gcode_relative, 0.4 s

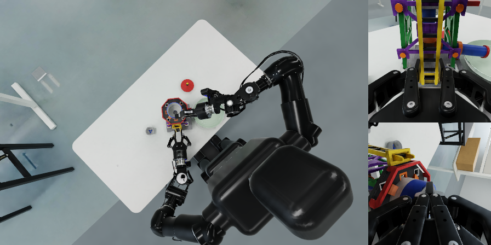R 390 30 284, 52 70 -49, 29 40 87, 0. L 343 79 94, 75 -59 -29, -61 -79 1, 32. Camera 274 85 1173, 8 -6 -99, -69 -73 -1

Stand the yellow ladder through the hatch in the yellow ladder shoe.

T2 G91 G1 X1.5 Y-1.0 Z9.6 A-0.4 B-0.2 C0.0 S28.4
